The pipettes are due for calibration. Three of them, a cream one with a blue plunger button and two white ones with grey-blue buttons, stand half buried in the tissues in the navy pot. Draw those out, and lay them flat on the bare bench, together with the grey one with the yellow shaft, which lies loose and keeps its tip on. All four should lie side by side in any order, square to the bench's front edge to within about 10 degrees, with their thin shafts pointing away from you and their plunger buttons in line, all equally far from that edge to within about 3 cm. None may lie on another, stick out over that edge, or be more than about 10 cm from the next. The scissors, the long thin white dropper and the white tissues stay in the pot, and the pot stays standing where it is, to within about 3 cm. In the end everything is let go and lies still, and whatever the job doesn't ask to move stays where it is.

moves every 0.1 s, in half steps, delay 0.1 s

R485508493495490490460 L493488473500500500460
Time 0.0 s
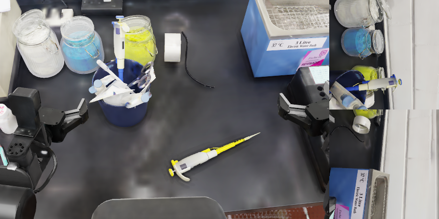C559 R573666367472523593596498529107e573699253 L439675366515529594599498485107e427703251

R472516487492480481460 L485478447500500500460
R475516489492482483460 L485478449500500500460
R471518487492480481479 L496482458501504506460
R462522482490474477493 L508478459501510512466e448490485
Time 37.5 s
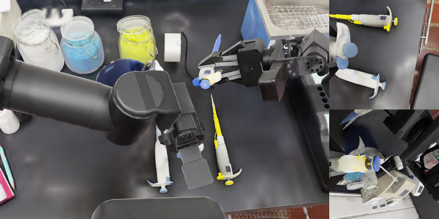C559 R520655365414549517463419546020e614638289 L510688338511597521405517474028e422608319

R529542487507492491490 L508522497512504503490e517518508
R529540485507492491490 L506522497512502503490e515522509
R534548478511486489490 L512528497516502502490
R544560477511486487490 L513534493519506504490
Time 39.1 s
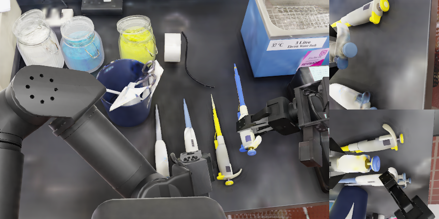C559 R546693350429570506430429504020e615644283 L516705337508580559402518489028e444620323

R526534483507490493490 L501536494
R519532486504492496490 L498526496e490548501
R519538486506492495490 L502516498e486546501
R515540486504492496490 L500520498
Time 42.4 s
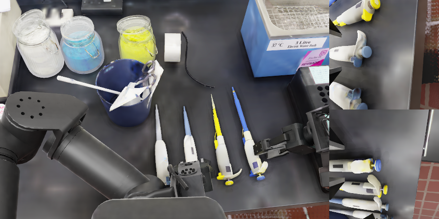C559 R561707343435576503424436489044e618644279 L515704334510579561403521490044e432641322

R530408501e512454495 L441424512504500476500
R521398504e508452501 L434424519504498476500
R517398504 L435424517504500476500
R510440503 L461452510503500486500
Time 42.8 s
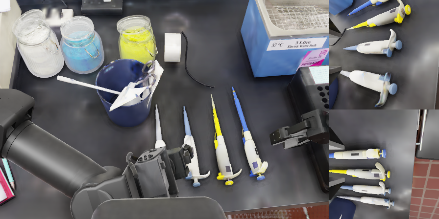C559 R566689343435576503424436489044e619636278 L503689336524575562408537490044e412636318

R508482503 L484482504
R504502498 L498498500
hold
hold
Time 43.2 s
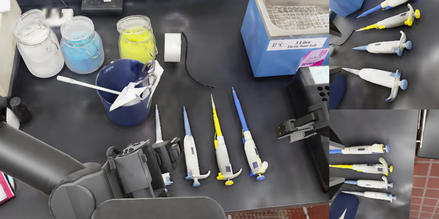C559 R567684343435576504424436489044e620634278 L500686337527573563409541490044e404634315

hold
R480516486
R461534472
R465532471
R465534469
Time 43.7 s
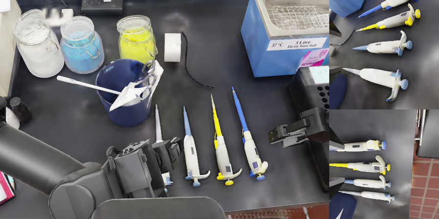C559 R562689340435576504424436489044e621634275 L500685337527573563409541491044e404634315

R457538468
R465532469
R475534476
R478540482
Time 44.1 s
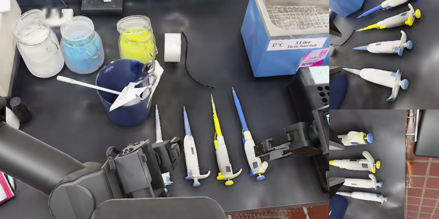C559 R556694335435576504424436489044e622635272 L500685337527573563409541491044e404634315

R488540485
R501534492
R508526499
R510522501
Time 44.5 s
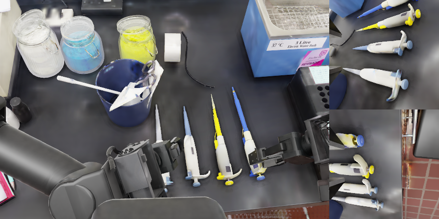C559 R554701333435576504424436489044e622636271 L500685337527573563409541491044e404634315

R512524503
R510524499
R506512499
R502506500
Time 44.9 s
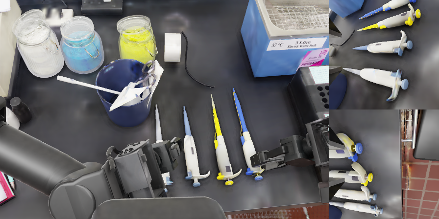C559 R556705334435576504424436489044e622637271 L500685337526573563409541491044e404634315

R502474504
R507444505
R527426525
R542428540
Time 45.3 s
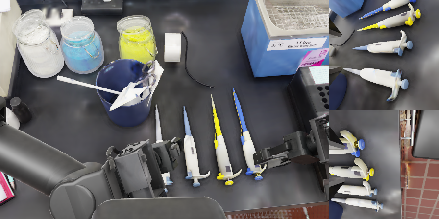C559 R558698334435576503424436489044e622636272 L500685337526573563409541491044e404634315

R548428551
R548428553
R528454537
R508484517
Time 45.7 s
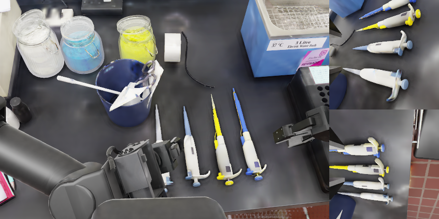C559 R567684343435576504424436489044e620634278 L500685337526573563409541491044e404634315

hold
hold
hold
hold
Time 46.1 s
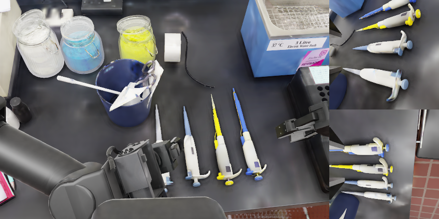C559 R567684343435576504424436489044e619634279 L500685337526573563409541491044e404634315

hold
hold
hold
hold
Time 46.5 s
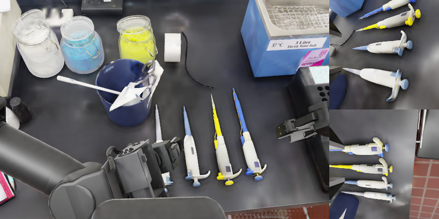C559 R567684343435576504424436489044e619634279 L500685337527573563409541491044e404634315

hold
hold
hold
hold
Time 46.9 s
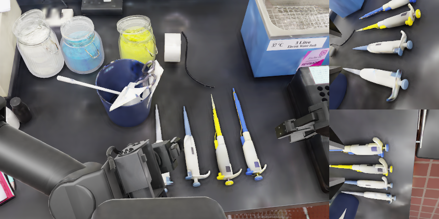C559 R567684343435576504424436489044e619634279 L500685337527573563409541491044e404634315

done
